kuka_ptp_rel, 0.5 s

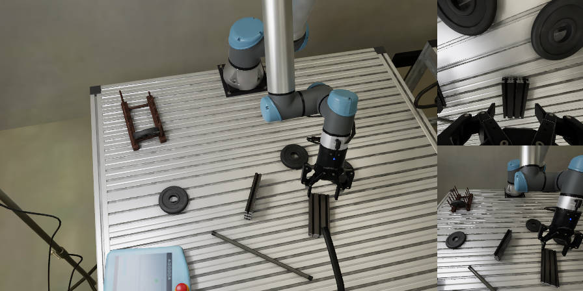R joints 90 -71 128 -175 -99 17, 563 92 61, 46 -17 -87, 34 94 -1, 77. Camera 997 -316 1126, -53 12 -84, 22 98 0

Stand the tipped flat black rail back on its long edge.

PTP_REL {A1 -0.23, A2 3.63, A3 -0.27, A4 -3.40, A5 0.11, A6 -0.19}
GRIP(77.2)
